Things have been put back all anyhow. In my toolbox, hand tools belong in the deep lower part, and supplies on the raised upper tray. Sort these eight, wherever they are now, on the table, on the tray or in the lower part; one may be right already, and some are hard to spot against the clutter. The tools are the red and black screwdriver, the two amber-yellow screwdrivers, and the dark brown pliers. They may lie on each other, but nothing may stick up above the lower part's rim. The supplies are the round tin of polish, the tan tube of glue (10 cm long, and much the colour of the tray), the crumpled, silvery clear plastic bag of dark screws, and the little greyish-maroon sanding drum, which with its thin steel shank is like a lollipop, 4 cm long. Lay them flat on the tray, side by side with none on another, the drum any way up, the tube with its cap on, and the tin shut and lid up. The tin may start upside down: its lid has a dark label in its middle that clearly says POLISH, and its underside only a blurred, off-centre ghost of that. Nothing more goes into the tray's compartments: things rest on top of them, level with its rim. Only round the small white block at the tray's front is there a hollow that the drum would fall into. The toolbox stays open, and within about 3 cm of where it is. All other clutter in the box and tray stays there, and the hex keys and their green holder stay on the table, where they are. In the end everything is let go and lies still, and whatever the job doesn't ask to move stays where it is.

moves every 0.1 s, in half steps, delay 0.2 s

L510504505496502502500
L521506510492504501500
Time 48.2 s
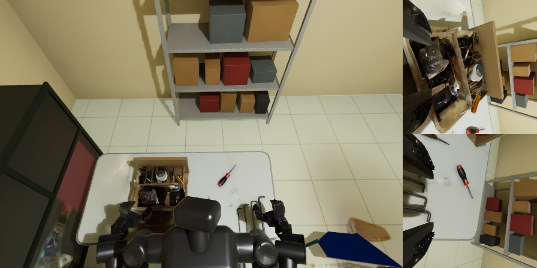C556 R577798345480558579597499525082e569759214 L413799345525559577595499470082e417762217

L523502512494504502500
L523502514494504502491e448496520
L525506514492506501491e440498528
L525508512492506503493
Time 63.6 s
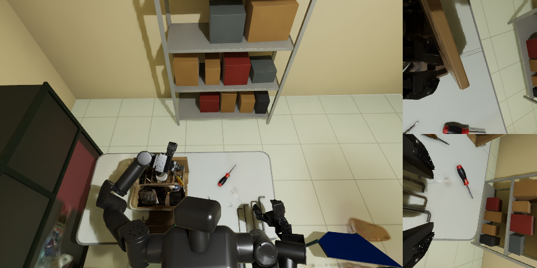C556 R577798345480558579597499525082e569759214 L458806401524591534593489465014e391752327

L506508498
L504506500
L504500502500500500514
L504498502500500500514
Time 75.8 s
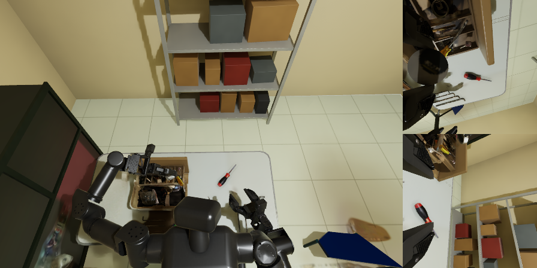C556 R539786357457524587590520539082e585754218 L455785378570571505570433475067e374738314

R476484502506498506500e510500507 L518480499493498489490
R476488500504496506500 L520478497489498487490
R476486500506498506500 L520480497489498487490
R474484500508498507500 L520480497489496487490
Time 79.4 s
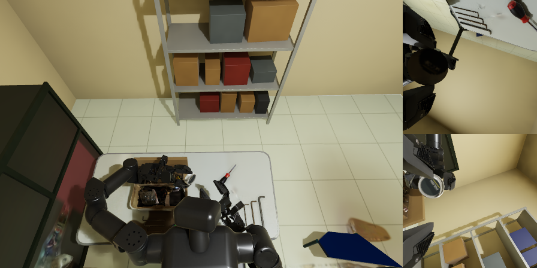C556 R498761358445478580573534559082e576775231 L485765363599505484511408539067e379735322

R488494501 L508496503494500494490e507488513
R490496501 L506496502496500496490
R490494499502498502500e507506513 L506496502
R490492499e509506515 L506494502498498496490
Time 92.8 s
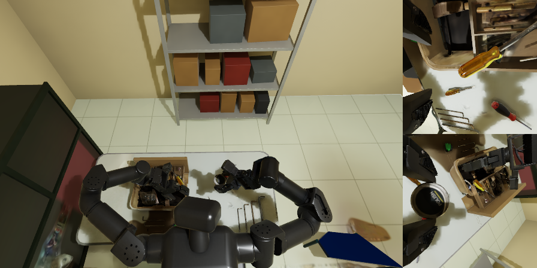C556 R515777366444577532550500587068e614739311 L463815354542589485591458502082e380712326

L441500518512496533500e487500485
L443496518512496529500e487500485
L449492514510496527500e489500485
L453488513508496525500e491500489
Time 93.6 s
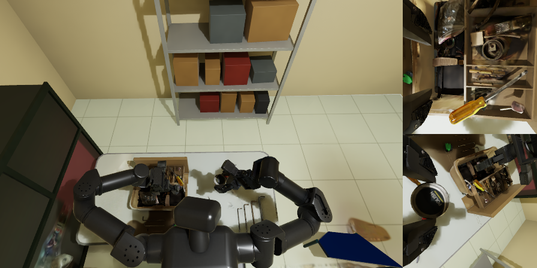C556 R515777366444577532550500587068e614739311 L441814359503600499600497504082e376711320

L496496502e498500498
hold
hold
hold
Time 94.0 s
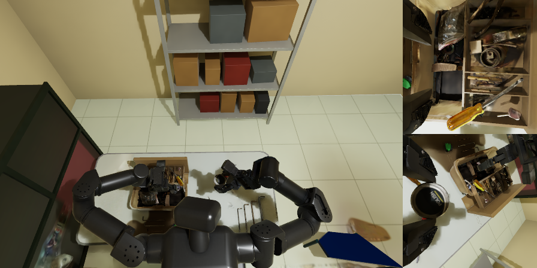C556 R515777366444577532550500587068e614739311 L439813360500600500600500504082e376712320

hold
L500504500500500500494
L498510500500500500494
L498514500500500500486
L500518500500500500488
L500520498500500500482
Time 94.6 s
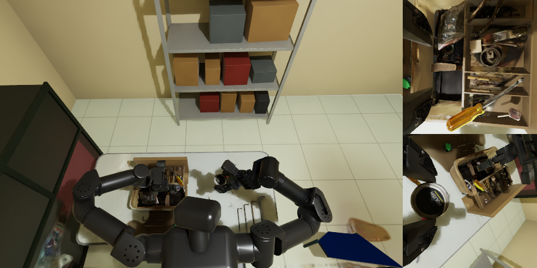C556 R515777366444577532550500587068e614739311 L439815360500600500600500504076e376712320

L500520498500500500487
L500524500500500500483
L498528500500500500488
L498530498500500500489
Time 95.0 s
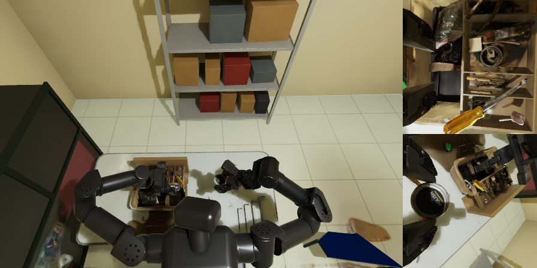C556 R515777366444577532550500587068e614739311 L439818360501600500600499504058e377714321

L498530498500500500493
L500528498
L498524498
L500522498
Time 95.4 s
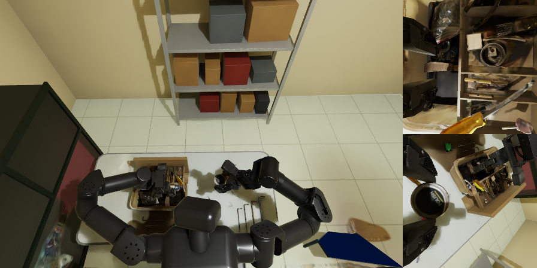C556 R515777366444577532550500587068e614739311 L439824360501600500600499504047e377715323

L498520498
L500518498
L498518500
L500516500
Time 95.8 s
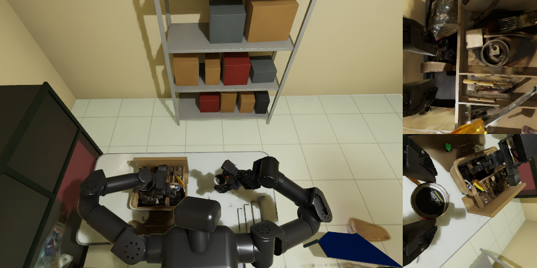C556 R515777366444577532550500587068e614739311 L439827360501600500600499504047e378717324

L498516498
L500514498
L498512498
L500510500
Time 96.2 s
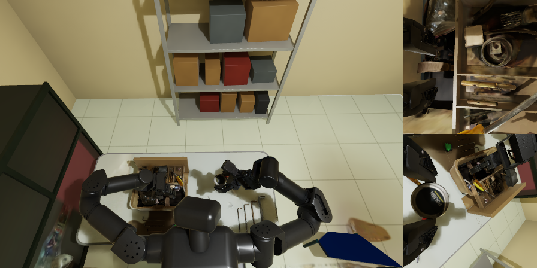C556 R515777366444577532550500587068e614739311 L439830360501600500600499504047e379718324

L500512500
L500512500
L498512498
L498512500
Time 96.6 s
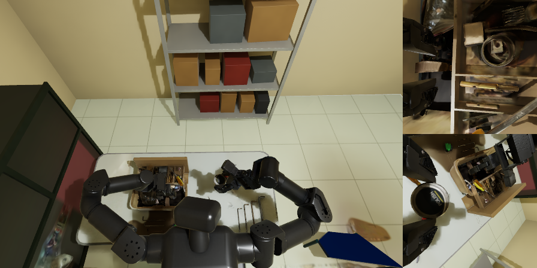C556 R515777366444577532550500587068e614739311 L439832360501600500600499504047e379719325

L500512500
L500510500
L500510498
L498512498
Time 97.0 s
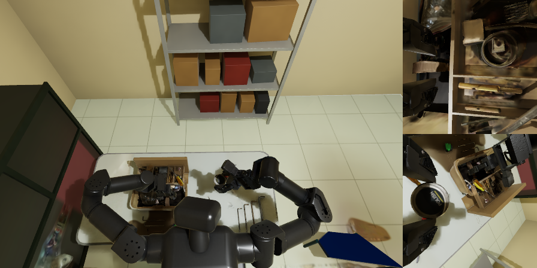C556 R515777366444577532550500587068e614739311 L439834360501600500600499504047e380719326

L498508498498500502460
L498504500498500502460
L500502500500500500462
L500502498500500500480
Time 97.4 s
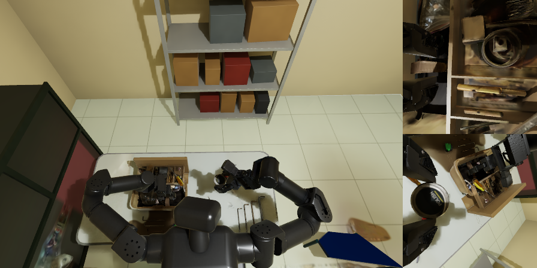C556 R515777366444577532550500587068e614739311 L439835360500600500600500505020e380720326

L500502498500500500481
L500502500500500500481
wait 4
L500478498
L500456498
L502426502
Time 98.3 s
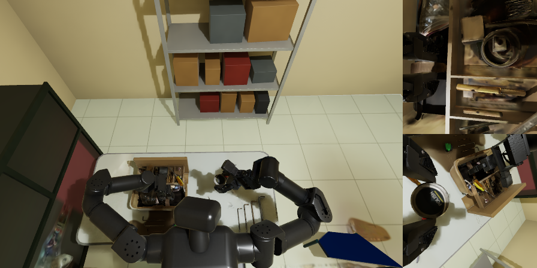C556 R515777366444577532550500587068e614739311 L439834359500600499600500505020e380719326

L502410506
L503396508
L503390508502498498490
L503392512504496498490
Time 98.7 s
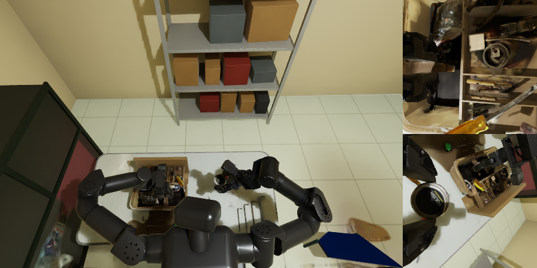C556 R515777366444577532550500587068e614739311 L439818359499600498600501505020e377713321

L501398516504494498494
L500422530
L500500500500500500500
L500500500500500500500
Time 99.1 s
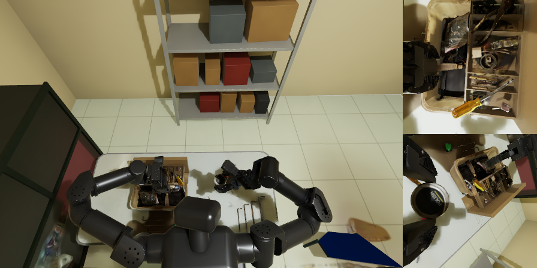C556 R515777366444577532550500587068e614739311 L439799361501600499600499508000e374708317

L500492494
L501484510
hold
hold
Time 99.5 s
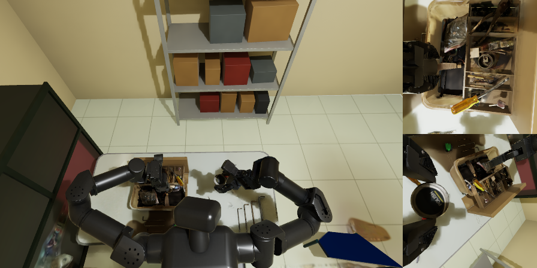C556 R515777366444577532550500587068e614739311 L439799361501600499600499508000e374707317

hold
L498510498500500500514
L498522494500498500511
L498522494500498500509
L501522492500498500520
L501526492500498500518
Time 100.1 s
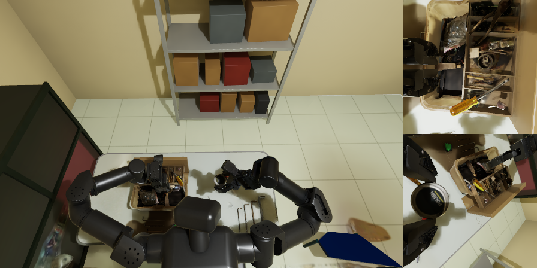C556 R515777366444577532550500587068e614739311 L439802361500600500600500509009e374708317

L499530488500498500514
L499528488500498500506
L499528490500498500516
L499530492498498500514
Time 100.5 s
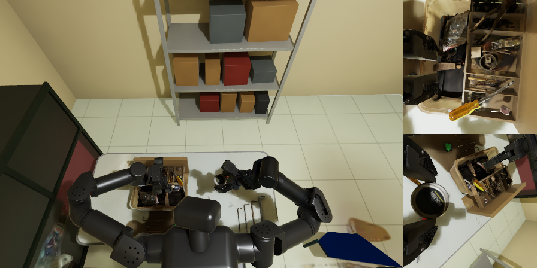C556 R515777366444577532550500587068e614739311 L439807360500600500599500510027e374710317

L499532492498498500511
L499532492500498500505e498522502
L498522494e498520500
L500520496500498500506
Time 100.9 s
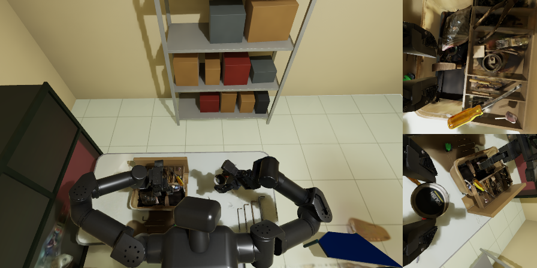C556 R515777366444577532550500587068e614739311 L439813358500600500599500511040e374712317

L502524500500500500505
L502530496
L498532496
L498522496
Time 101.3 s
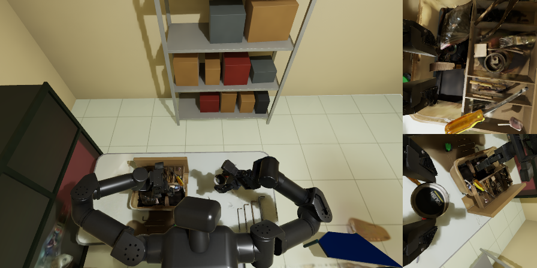C556 R515777366444577532550500587068e614739311 L439817358501600500599499512045e374715318

L498522498
L500526500
L498530498
L500528498
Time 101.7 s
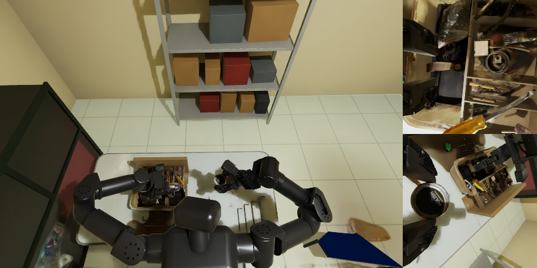C556 R515777366444577532550500587068e614739311 L439822358501600500599499512045e375716319

L500524498
L498514498
L498514500
L500516500
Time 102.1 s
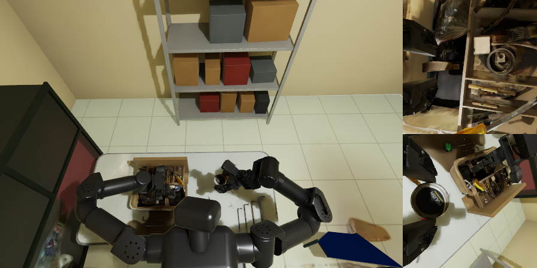C556 R515777366444577532550500587068e614739311 L439826357501600500599499512045e376718321

L500518498
L498516498
L498516500
L500514500
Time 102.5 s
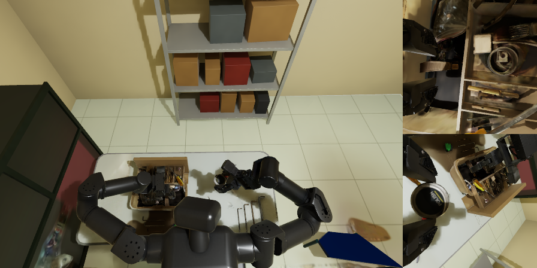C556 R515777366444577532550500587068e614739311 L439828357501600500599499512045e376719321

L500512500
L500512500
L498512500
L498512498
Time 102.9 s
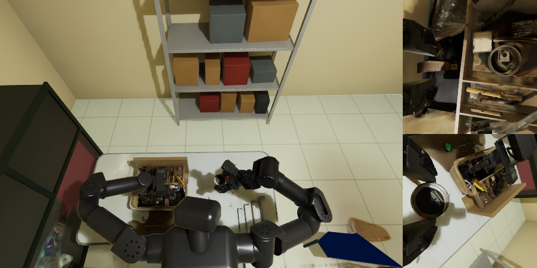C556 R515777366444577532550500587068e614739311 L439831358501600500599499512045e377719322

L498512498
L500512498
L500512500
L500512500
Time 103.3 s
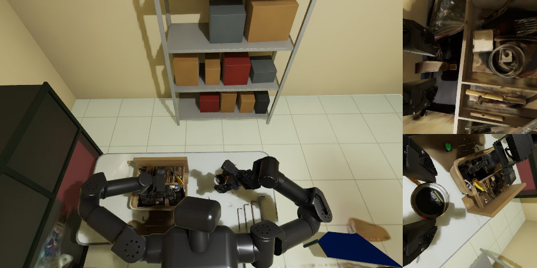C556 R515777366444577532550500587068e614739311 L439832358501600500599499512045e377720323

L500508500
L500508500
L498510500
L498508498500498500460
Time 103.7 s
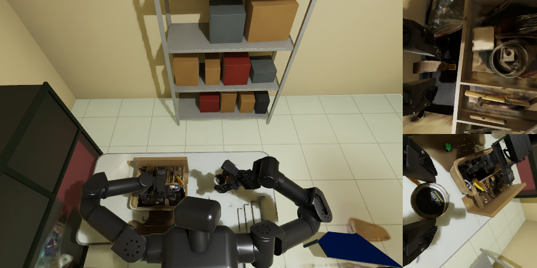C556 R515777366444577532550500587068e614739311 L439834358501600500599499512045e378721323

L500504498500498500460
L500502498500500500463
L500502498500500500482
L500502498500500500484
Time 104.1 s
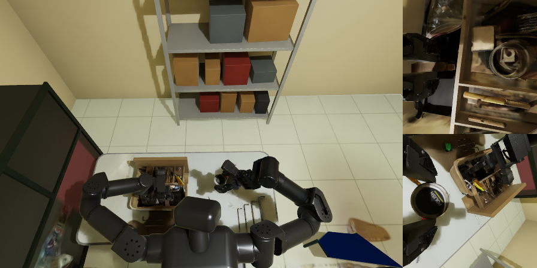C556 R515777366444577532550500587068e614739311 L439835358501600500599499512016e378721323

L498502498500500500484
L498502498500500500484
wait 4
L499476512
L498452526
L500436528
L503436518
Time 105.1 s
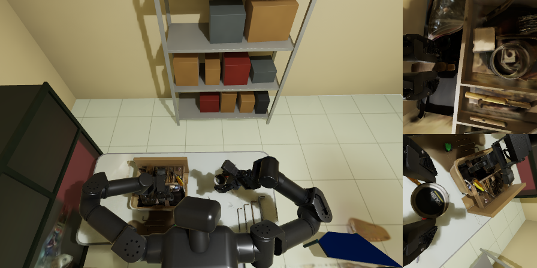C556 R515777366444577532550500587068e614739311 L438831358500600499599500512016e377719322

L504424506
L504408506
L503400514
L503402518
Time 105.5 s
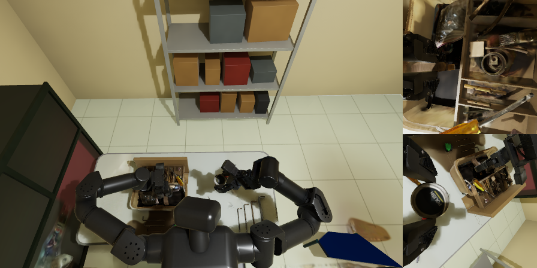C556 R515777366444577532550500587068e614739311 L438817360500600499599500513016e376715320

L502420532502498500490
L501436544
L499462544
L499480538
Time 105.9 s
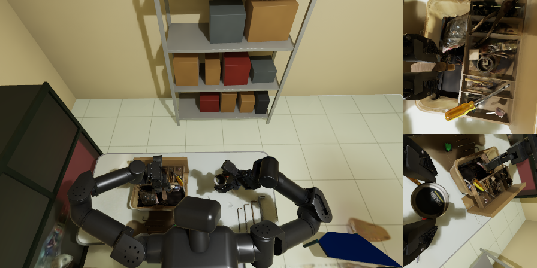C556 R515777366444577532550500587068e614739311 L438802364500600499599500514016e375710318

L499490534502498500490
L501492534
L502492526
L502492524e507508511
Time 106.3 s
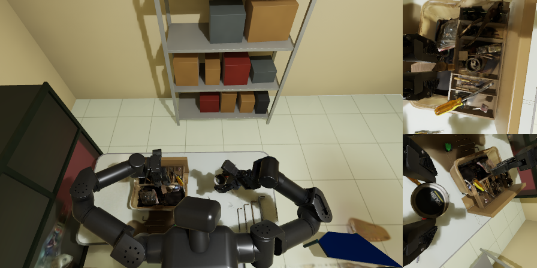C556 R515777366444577532550500587068e614739311 L437799371500600500599500515016e377708321

L502494528e507510513
L502494532
L502494532502498498490
L502494528
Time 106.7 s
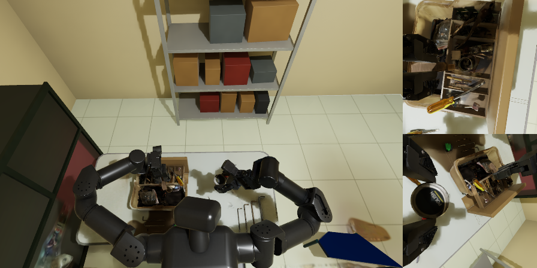C556 R515777366444577532550500587068e614739311 L437799376500600500599501515016e379709324

L502494526
L502494530
L502492532
L502494532
